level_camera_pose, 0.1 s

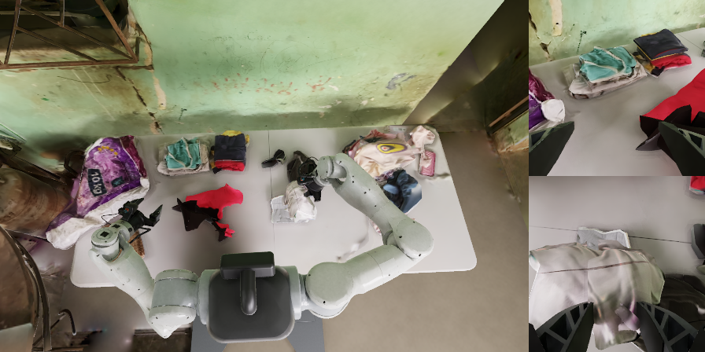R 162 1130 393, -29 96 1, -14 -5 99, 33. L -459 1130 331, 28 61 74, 94 1 -35, 80. Camera 1321, 0 93 37, 100 1 0
R541782348471596501486495599033 L385782333528561574594501465080

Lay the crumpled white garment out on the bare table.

R546783343471596501486495599000
